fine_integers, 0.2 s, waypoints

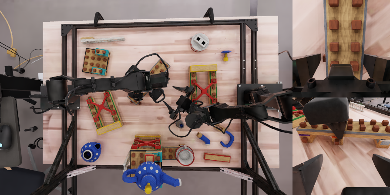R 10 -64 59, 51 75 -43, 83 -56 -1, 79. L 77 47 39, 13 -9 -99, -66 -75 -1, 76. Camera -2 8 850, 0 5 -100, 0 -100 -5
1003,-6364,5879,-20327,-10662,-12836,7940,7651,4697,3906,28942,-10885,2328,7595

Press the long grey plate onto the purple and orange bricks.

1002,-6366,5913,-20318,-10703,-12831,7980,7651,4697,6906,28695,-10828,2506,7656
